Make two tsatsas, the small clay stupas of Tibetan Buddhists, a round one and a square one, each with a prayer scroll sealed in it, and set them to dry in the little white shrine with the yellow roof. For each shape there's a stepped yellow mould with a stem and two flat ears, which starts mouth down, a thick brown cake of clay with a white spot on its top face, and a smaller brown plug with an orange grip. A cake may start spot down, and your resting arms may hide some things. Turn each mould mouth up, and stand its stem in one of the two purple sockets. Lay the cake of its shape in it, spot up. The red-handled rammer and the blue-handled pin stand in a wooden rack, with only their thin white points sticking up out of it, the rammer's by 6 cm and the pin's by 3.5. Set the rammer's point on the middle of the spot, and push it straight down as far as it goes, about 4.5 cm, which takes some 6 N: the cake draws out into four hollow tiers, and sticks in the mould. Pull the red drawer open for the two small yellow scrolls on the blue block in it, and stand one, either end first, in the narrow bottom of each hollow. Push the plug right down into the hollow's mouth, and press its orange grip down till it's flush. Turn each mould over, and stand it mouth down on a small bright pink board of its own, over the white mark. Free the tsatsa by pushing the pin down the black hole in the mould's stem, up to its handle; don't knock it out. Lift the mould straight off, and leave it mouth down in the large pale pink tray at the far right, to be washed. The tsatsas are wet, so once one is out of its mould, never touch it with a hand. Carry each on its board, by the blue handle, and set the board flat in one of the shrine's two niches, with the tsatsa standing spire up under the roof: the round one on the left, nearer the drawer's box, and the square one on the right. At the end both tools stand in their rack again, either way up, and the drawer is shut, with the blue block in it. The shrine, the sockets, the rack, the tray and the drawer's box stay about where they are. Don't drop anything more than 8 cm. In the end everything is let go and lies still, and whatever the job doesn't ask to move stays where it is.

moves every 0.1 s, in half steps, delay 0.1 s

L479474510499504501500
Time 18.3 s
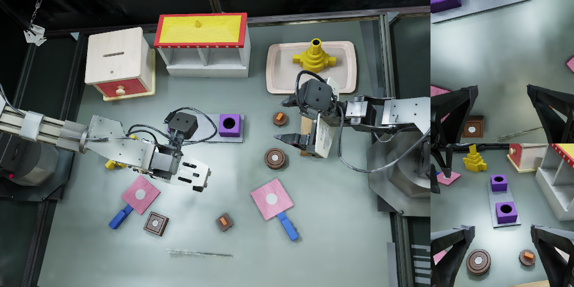C567 R500680328416548525474505404064 L449697303510599511406506533064

L459448521497510503500
L424424537494516503491
L403416555494518503491
L381424567494518503491
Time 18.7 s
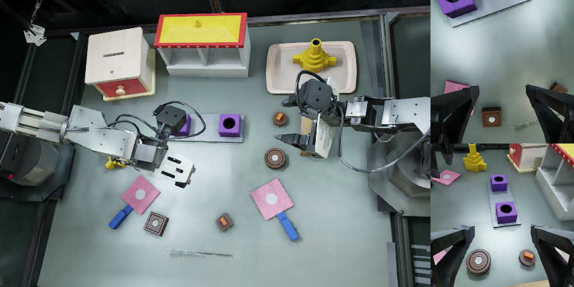C567 R500680328416548525474505404064 L437688307508599508410503544056

L374436569493518504495
L369452568493520507493
L366464568493522507495
L372490566494522508500
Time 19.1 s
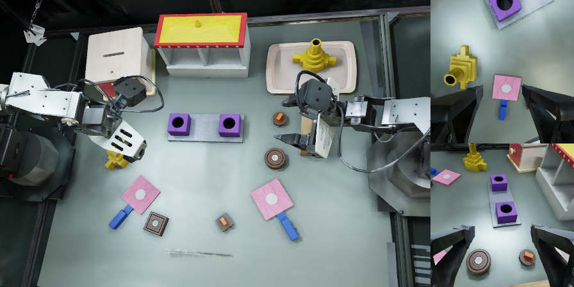C567 R500680328416548525474505404064 L414679319504600504418501557048

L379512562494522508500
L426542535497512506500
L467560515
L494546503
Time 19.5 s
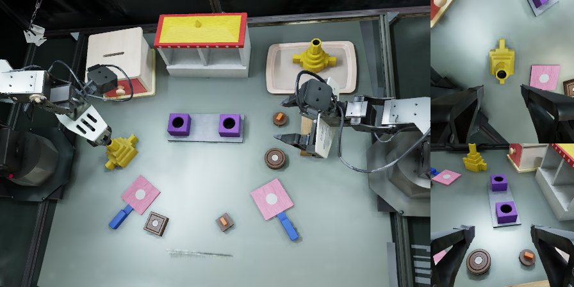C567 R500680328416548525474505404064 L399684326501600501424500565048

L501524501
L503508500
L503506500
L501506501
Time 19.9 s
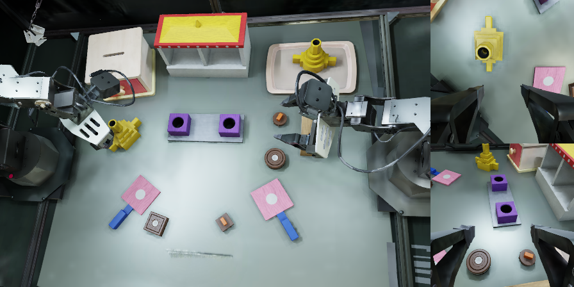C567 R500680328416548525474505404064 L399686326501600501424500565048

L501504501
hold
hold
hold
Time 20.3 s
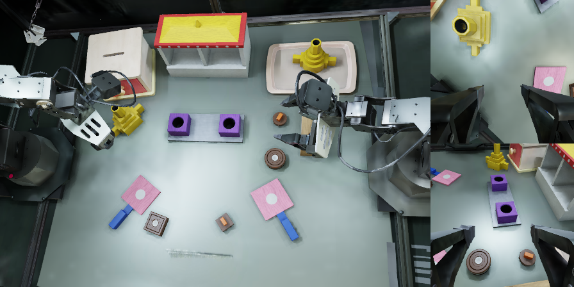C567 R500680328416548525474505404064 L399687326501600501424500565048

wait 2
L501480521500502500500
L502460540500506500500
L510446577500508500500
L515440602500510497500
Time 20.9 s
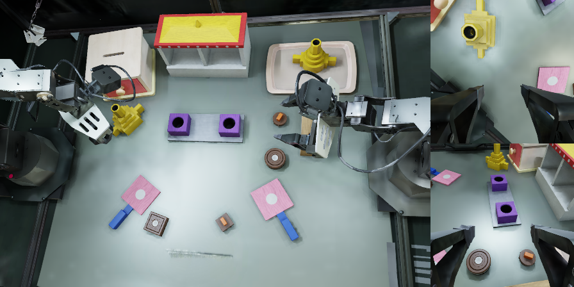C567 R500680328416548525474505404064 L398683332499600500427499569048

L515474605501508496500
L514504595503508497500
L512532555503506497500
L511544526
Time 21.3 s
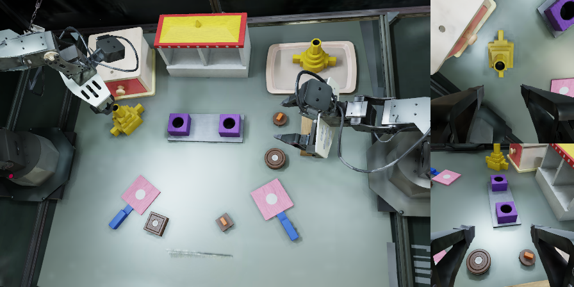C567 R500680328416548525474505404064 L400683349499600500431499572048

L507532507
L503516500
hold
hold
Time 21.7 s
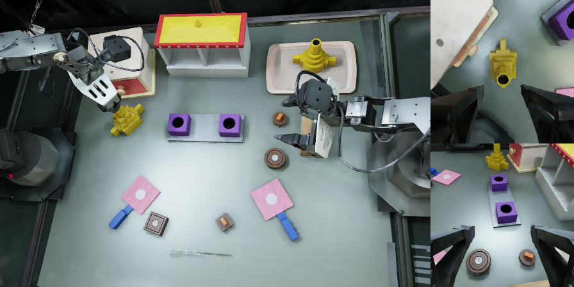C567 R500680328416548525474505404064 L401687349500600501431500572048

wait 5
L500504500
L500512500
L500526500
L499534499
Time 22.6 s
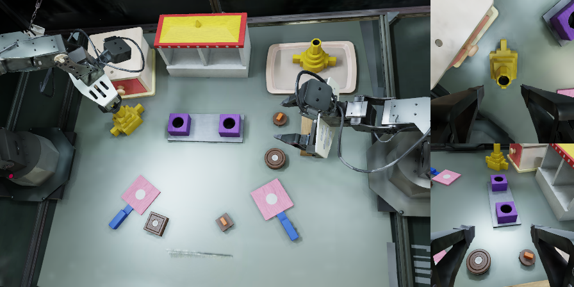C567 R500680328416548525474505404064 L401689350501600501431499573048

L500530500
L500528500
L500524500
L500522500
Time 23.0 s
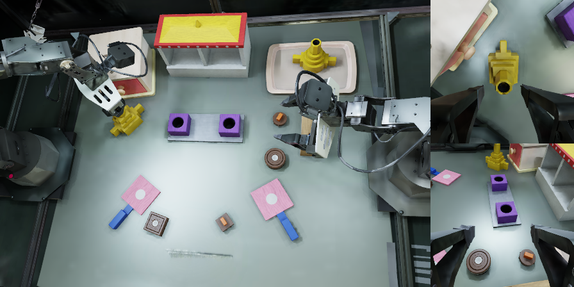C567 R500680328416548525474505404064 L401693350501600501431500573048

L499520499
L499520499
L499518499
L500518500
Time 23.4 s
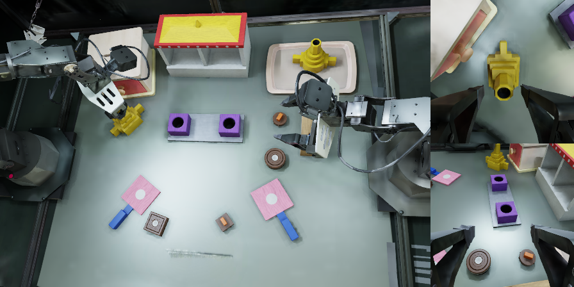C567 R500680328416548525474505404064 L401696349501600501431500573048

L500512500
L499506499
hold
hold
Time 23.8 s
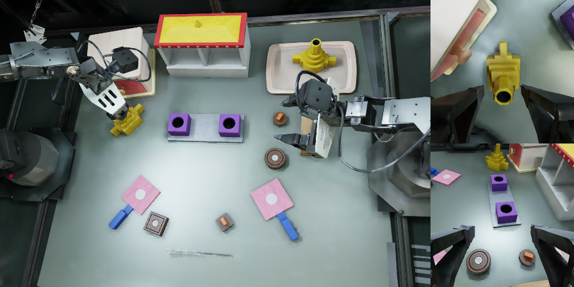C567 R500680328416548525474505404064 L401698350501600501431499573048

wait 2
L499502499499500501465
L499502499499500501465
L500500500500500500478
L500500500500500500489
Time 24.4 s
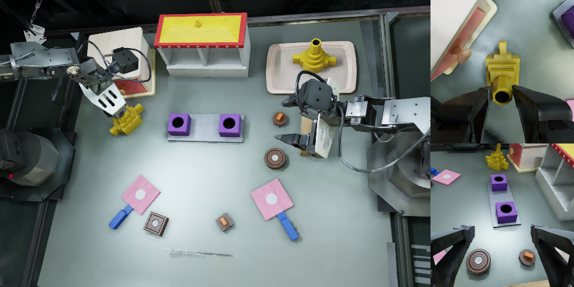C567 R500680328416548525474505404064 L401698349500600501431499573024

L500500500500500500489
L501500499499500499489
hold
hold
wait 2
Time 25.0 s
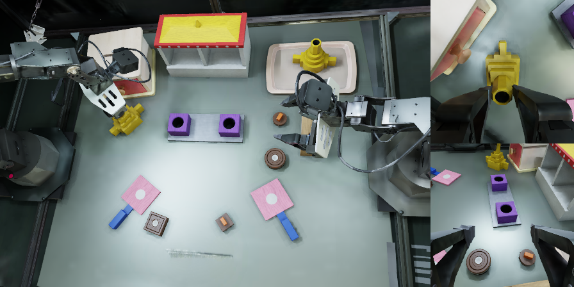C567 R500680328416548525474505404064 L401698349501600501432500573024

R493462493500498517500 L506490503500498497490
R485426487499496534500 L510478504503500494490
R474402473496492548493 L511470506
R467396463492488552493 L510462507
R447398445483482555489 L508454506503500497490
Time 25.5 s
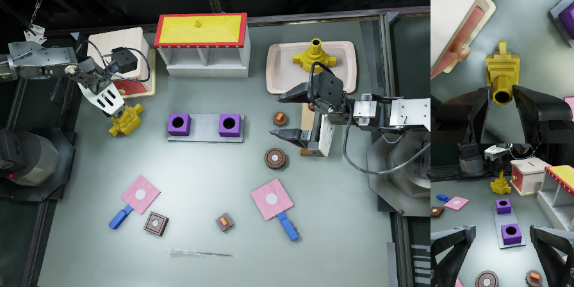C567 R497665324406526522476496403059 L401696349501600500431500573024

R432402435475476555493 L504448504501500499490
R410424445472478543500 L504454504
R396444461475484532500 L504462504501500499490
R404466481486492520500 L514460500509502483490
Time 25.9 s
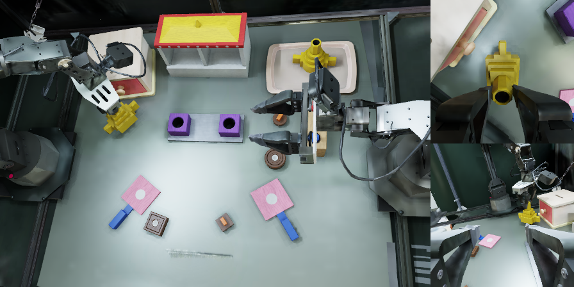C567 R483654315400504508491477403052 L400691348499600500431500573024

R415476493493496510500 L526450498515506466490
R449482499497498506500 L538444485521514449490
R475484500 L546444475524518441490
R490484498 L554446464525522434490
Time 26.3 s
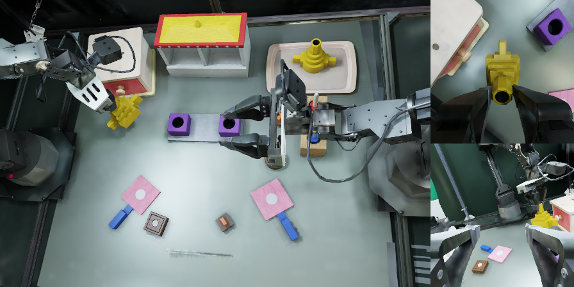C567 R474653314400502506493473404052 L405682346525596509437509577024

R493484498 L559448463524524433490
R494482500 L569450456521526430490
R494482500 L574452450520526431490
R496486499 L583452442517528431490
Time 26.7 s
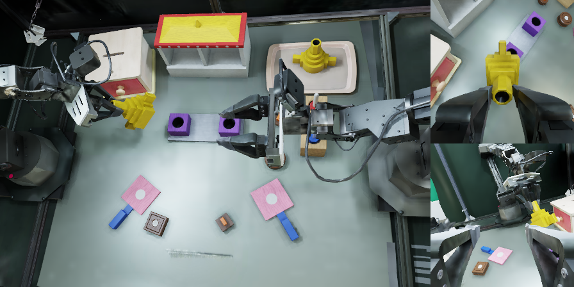C567 R473652314400501506494473404052 L416675339563576513456521587024

R497492500 L589452434514530431490
R499494499 L599454427513530429490
L605456421510528429490
L608460416510526429490
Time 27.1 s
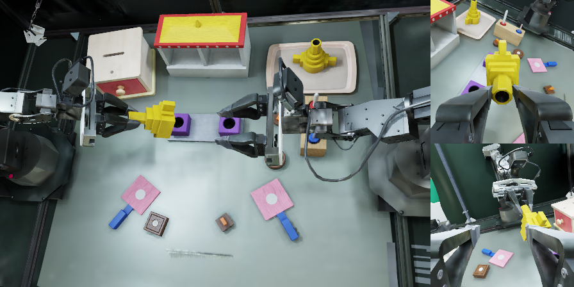C567 R473651314400500506494473404052 L433668326590543504483528595024

L609462411508524428490
L589470428505518436490
L565476446504512446490
L537480472503506466490
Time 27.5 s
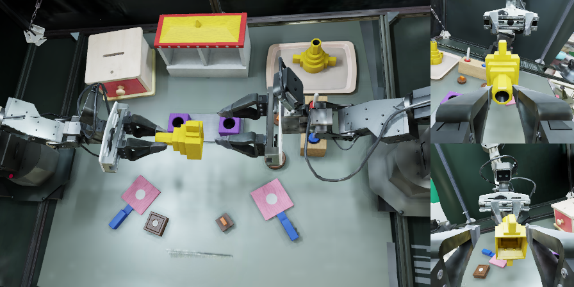C567 R473651314400500506494473404052 L448665313599508493505527596024

L520476486500504480490
L513480493500502492490
L510480496499502493490
L510482496500502494490
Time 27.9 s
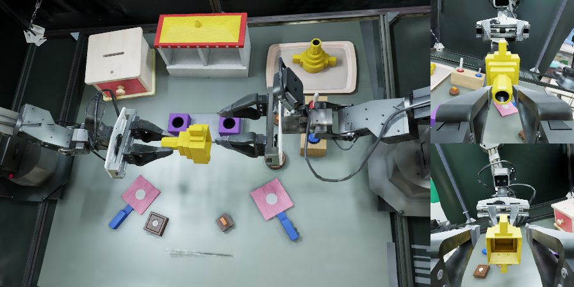C567 R473651314400500506494473404052 L449665312600502492507526596024

L510480496500502494490
L507486499
L504492499
L501496501
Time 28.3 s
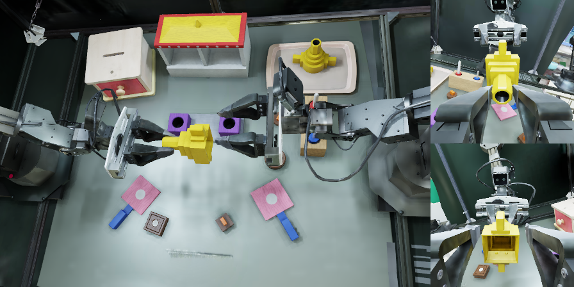C567 R473651314400500506494473404052 L450663311600500491509525596024

hold
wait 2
R493500498501500501500
R486498497
R473498498
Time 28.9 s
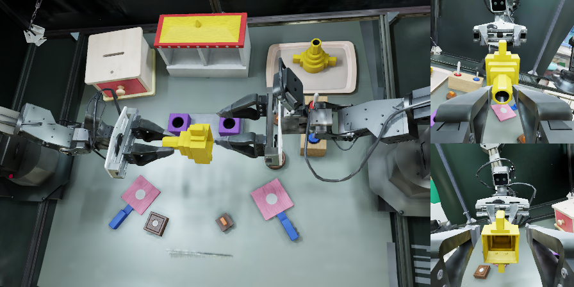C567 R472651314400499506495473404052 L451663312600500491509526596024

R467500501
R473500504
R477502502
R480500502
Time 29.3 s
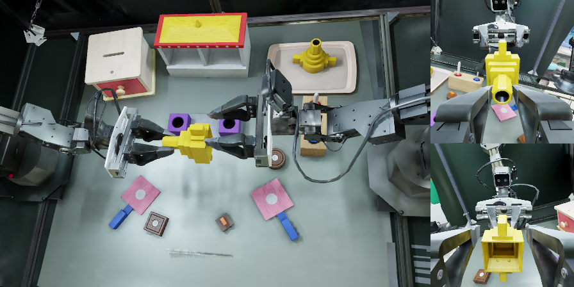C567 R468651314400499506495473404052 L451663312600500491509526596024

R480498502
R480500502
R483500503
R484500504
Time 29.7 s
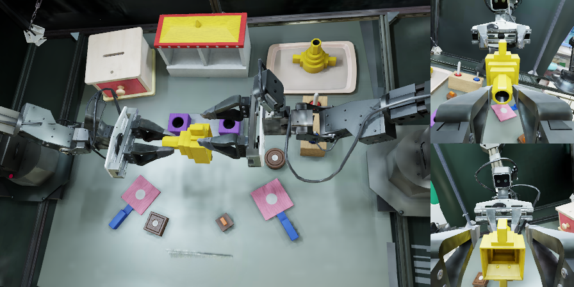C567 R464650314400499506495473404052 L451663312600500491509526596024

R486500503
R489498503
R493498501
R497500500
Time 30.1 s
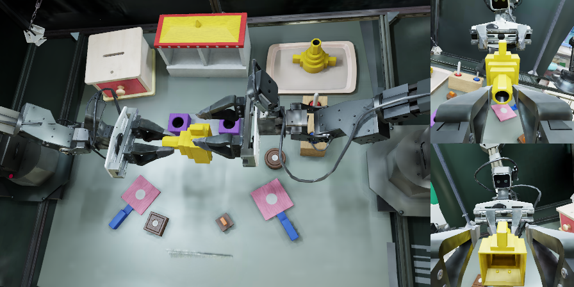C567 R463650314400499506495473404052 L451663312600500491509526596024

hold
R499502501503502500460
R499500501503502500460
R500500500501500501462
